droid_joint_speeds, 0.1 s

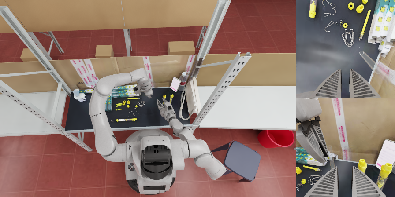R joints -98 -34 -16 -145 34 -38 -29, 478 -93 161, 87 24 -43, 26 -97 -2, 33. L joints -37 17 121 -88 97 -52 20, 528 -7 158, 11 -17 -98, 97 21 7, 20. Camera -173 45 1453, 46 -2 -89, -5 -100 0

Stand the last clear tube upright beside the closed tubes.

[0.44, 0.28, -0.53, 0.39, -0.22, -0.01, -0.12, 0.71, 0.10, 0.05, 0.15, 0.03, 0.52, 0.09, 0.27, 0.88]
